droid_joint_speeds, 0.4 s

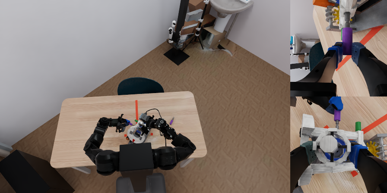R joints 29 46 -41 108 56 14 -47, 272 -34 199, 28 62 -73, 83 -54 -14, 48. L joints -40 -32 48 54 55 -10 -61, 327 63 131, 17 -86 -48, -44 37 -82, 15. Camera -162 -38 1334, 50 -3 -86, -8 -100 -1

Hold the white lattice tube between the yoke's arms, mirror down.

[0.00, 0.01, 0.01, 0.00, 0.00, 0.00, 0.01, 0.96, 0.02, 0.01, 0.00, 0.04, 0.00, -0.02, 0.03, 1.00]
